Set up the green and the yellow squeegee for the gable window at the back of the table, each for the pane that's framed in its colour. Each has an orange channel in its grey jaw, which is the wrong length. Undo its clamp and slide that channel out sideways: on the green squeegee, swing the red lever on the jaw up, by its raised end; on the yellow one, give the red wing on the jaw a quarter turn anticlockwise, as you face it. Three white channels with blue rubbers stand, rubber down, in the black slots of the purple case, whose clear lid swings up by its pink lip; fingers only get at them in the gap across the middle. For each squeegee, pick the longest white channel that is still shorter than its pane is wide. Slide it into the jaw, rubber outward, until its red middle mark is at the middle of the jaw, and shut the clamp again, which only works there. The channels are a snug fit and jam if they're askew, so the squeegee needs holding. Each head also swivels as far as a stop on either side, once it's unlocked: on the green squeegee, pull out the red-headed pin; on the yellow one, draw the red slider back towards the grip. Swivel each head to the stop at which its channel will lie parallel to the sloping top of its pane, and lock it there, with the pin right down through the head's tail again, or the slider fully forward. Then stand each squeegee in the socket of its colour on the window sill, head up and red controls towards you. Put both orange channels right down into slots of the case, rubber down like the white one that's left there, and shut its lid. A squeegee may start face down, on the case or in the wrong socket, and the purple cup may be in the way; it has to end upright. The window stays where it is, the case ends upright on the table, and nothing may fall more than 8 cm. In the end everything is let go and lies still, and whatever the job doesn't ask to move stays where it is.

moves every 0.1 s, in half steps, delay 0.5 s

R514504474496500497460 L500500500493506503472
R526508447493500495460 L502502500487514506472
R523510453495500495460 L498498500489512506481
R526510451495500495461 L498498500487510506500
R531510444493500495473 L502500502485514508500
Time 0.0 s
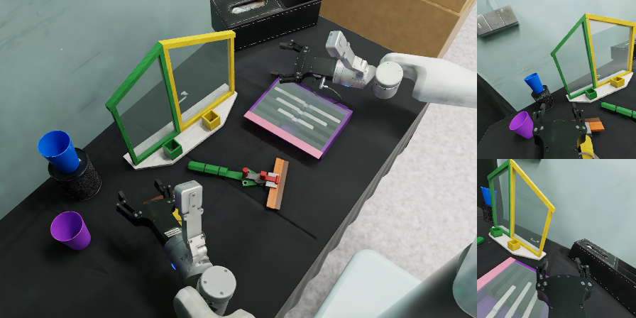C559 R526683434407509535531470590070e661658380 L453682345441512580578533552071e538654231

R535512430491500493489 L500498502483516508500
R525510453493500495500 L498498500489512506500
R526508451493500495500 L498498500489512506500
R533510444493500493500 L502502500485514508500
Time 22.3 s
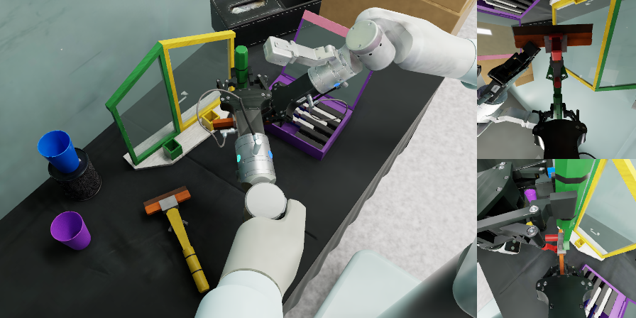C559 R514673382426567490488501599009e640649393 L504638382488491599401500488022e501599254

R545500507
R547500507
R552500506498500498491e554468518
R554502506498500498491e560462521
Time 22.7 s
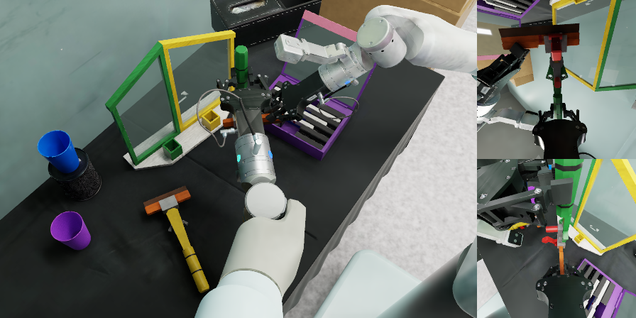C559 R520673383427567490488501599010e646647396 L504638382488491599401500488022e501599254

R551502510502502498492
R549504507
R531514509500514500492
R516524515500526500492
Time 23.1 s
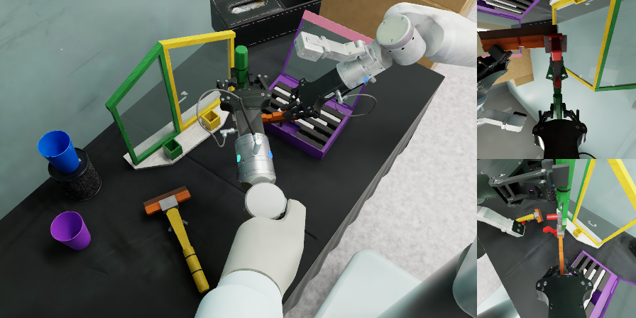C559 R530673384427567490488502599009e656644397 L504638382488492599401500488022e501599254

R503532507498532500492e502534472
R495534505496534499492e490538470
R491532505498532502492
R489534504498532502492
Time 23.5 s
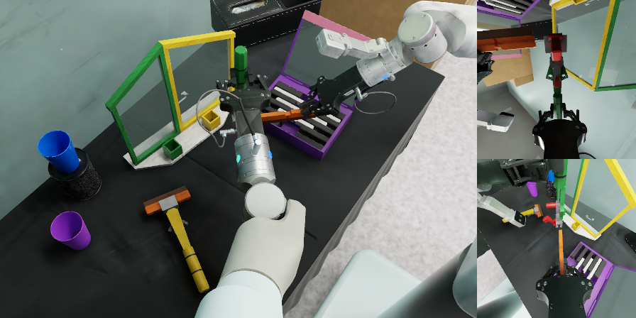C559 R538673387426568496493499600009e664641398 L504638382487492599401500487022e501599254

R491536507496534501492
R491532507496534501492
R494522501496520499492
R494518499496516501492e484514485
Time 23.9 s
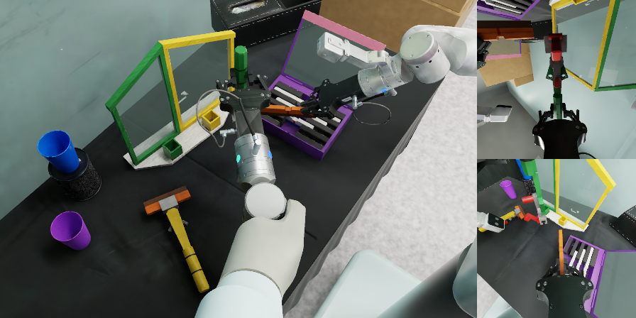C559 R538679391427567514518499598009e664648392 L504638382487492599401500487022e501599254

R495518507500518502492e484512485
R493518503500516500492
R494514501498514500492
R494514501498514500492
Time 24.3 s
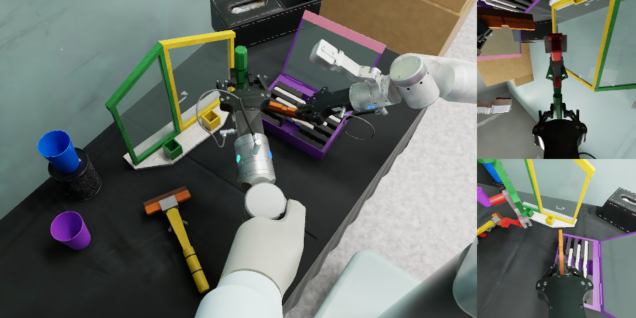C559 R536685393431567529539500592009e660656383 L504638382487492599401500487022e501599254

R495514503498514500492
R496516501498514500492
R496512499500510500492
R497506495
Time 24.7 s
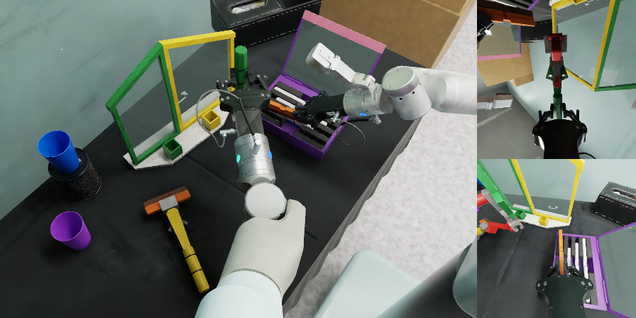C559 R536687395435567537550500587009e656659379 L504638382487492599401500487022e501599254

R499502496
hold
hold
R496518497
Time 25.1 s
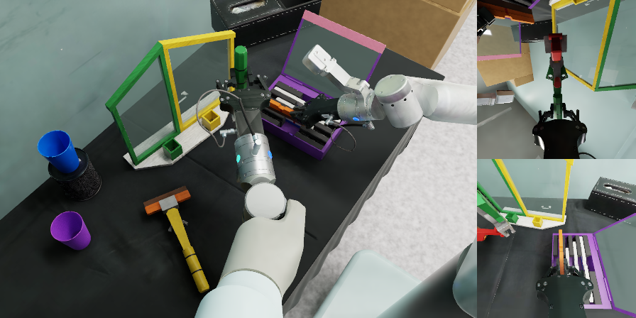C559 R535690397439567543558500582009e654662376 L504638382487492599401500487022e501599254

R494532497498500500492
R499526496
R501522496
R498524498
R500528498
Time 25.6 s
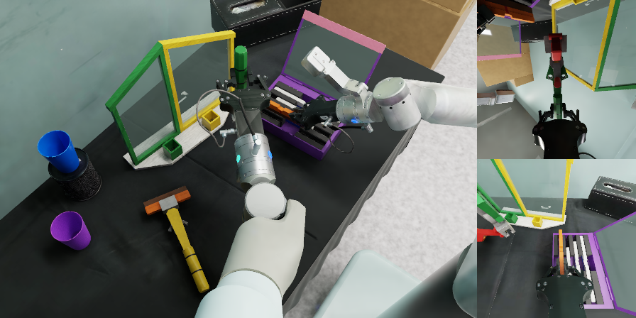C559 R534691397439566544558500581009e653662375 L504638382487492599401500487022e501599254

R502518500
R502514498
R502514500
R500514500
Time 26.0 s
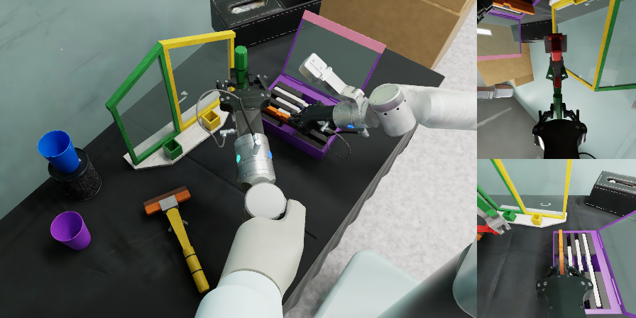C559 R534696396439567543558501581009e653662375 L504638382487492599401500487022e501599254

R500514498
R500516498
R500512498
R500508498
